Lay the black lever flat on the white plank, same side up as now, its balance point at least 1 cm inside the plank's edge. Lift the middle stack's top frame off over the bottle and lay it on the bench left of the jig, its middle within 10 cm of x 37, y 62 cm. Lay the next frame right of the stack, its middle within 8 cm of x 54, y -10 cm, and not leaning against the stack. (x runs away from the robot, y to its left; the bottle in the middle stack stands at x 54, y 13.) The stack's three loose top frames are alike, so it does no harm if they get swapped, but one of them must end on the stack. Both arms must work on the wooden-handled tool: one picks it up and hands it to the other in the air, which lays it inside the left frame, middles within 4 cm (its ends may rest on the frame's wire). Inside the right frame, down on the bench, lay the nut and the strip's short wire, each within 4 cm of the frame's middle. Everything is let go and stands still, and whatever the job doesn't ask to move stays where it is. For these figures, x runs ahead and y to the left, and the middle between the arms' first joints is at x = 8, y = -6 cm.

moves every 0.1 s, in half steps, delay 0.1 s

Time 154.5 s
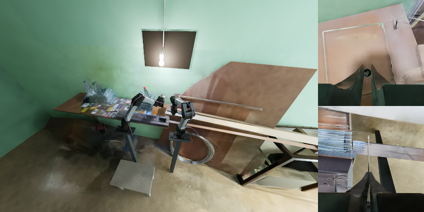C540 R546714458503595530600500491001 L516724523538554575590499456011

L497562499493506510490
L496564497495506509490
L495560498495506509490
L491558495493506510490
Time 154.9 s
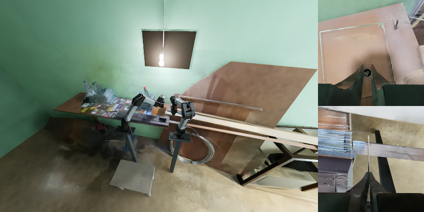C540 R546714458503595530600500491001 L517725523539553575589498455011

L490558493493506512490
L490558493493506512490
L490558493494506511490
L490556493494506511490
L491548495493504510490
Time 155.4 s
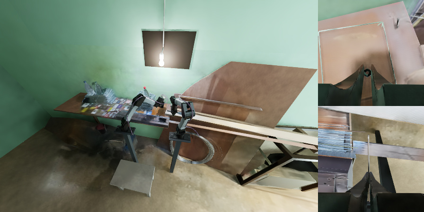C540 R546714458503595530600500491001 L517728523538554575589499455011

L491530495496504506490
L494514496
L496508495
L496508495
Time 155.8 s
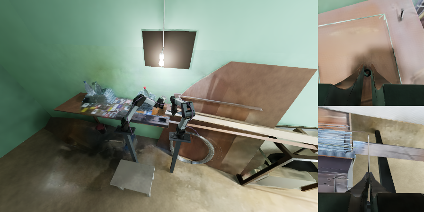C540 R546714458503595530600500491001 L516732523538557573588501453011

L496506497
L499502498
hold
hold
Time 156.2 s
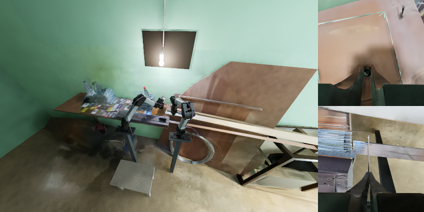C540 R546714458503595530600500491001 L516732523538557573588501453011

L499500498500498500514
L499500498500498500514
L499500498500498500511
hold
hold
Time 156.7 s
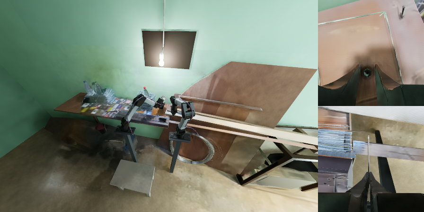C540 R546714458503595530600500491001 L516732523538557573588501453024

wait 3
L499480498
L497460499
L487438482496498502500
L480418467496496502500
L486412471500496496500
L488402464500494491500
